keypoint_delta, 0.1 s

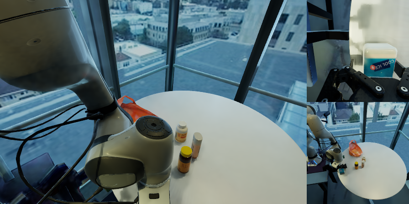R -5 536 210, 0 100 0, 66 0 75, 88. Camera 546, 0 55 84, 100 0 0

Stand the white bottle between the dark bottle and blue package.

R500492502503501505497501498
